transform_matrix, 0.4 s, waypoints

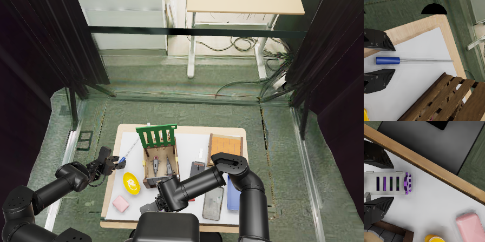R 227 47 57, -4 8 -100, 87 50 0, 62. L 466 322 22, 49 -25 -83, -46 -89 -1, 40. Camera 65 -44 1292, 47 2 -88, 4 -100 0
right matrix: -0.494 0.869 -0.042 0.227 0.865 0.496 0.080 0.047 0.090 0.003 -0.996 0.057; gripper: 0.062
left matrix: 0.737 -0.464 0.491 0.466 -0.390 -0.886 -0.252 0.322 0.552 -0.006 -0.834 0.022; gripper: 0.040

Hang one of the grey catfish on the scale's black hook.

right matrix: -0.551 0.834 -0.031 0.240 0.831 0.552 0.062 0.048 0.069 0.009 -0.998 0.141; gripper: 0.063
left matrix: 0.687 -0.594 0.418 0.433 -0.520 -0.804 -0.287 0.324 0.507 -0.020 -0.862 0.084
